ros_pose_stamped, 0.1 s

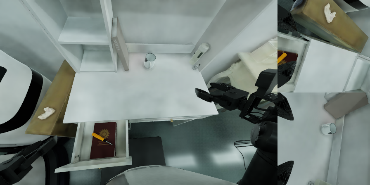R 376 -326 225, 78 24 -58, 29 -96 -1, 92. L 189 397 112, 65 -6 -76, 21 -94 25, 70. Camera 154 42 621, 44 -11 -89, -8 -99 8
right_pose: {position: {x: 0.3759, y: -0.3263, z: 0.2251}, orientation: {x: -0.879, y: -0.127, z: -0.453, w: 0.072}}
right_gripper: {position: 0.0924}
left_pose: {position: {x: 0.1895, y: 0.3973, z: 0.1118}, orientation: {x: 0.926, y: 0.144, z: 0.339, w: 0.084}}
left_gripper: {position: 0.0701}

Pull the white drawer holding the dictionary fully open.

left_pose: {position: {x: 0.1587, y: 0.3772, z: 0.0709}, orientation: {x: 0.923, y: 0.242, z: 0.286, w: 0.085}}
left_gripper: {position: 0.0572}
